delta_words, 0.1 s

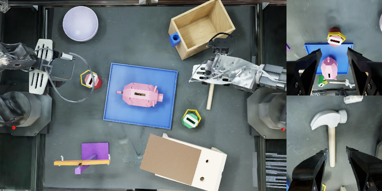R 234 780 101, 24 97 -4, 96 -24 -15, 31. L -271 670 115, 26 96 -4, 15 0 99, 46. Camera 853, -3 100 7, 100 3 0

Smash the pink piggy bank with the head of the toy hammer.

R right 9 down 14 away 2 cw 1 tipright 1 open 1 L tipaway 0 close 1
